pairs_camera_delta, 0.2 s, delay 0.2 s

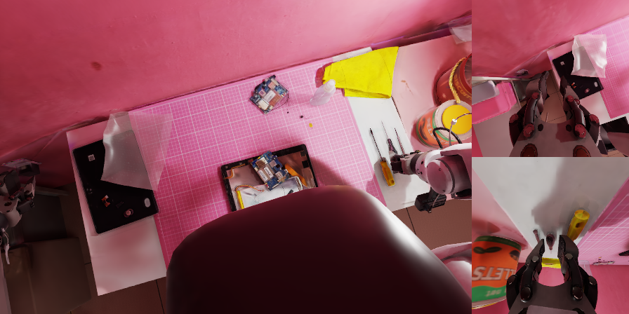R 436 7 1011, -7 -9 99, -96 28 -4, 26. L -448 52 799, 5 -58 81, 100 7 -1, 21. Camera 1015, 0 -16 -99

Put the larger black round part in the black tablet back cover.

R: position x=+0 y=-4 z=-40 rotation rx=-0.3 ry=-0.1 rz=+0.0 grip=+1 | L: position x=+0 y=+0 z=+0 grip=+1
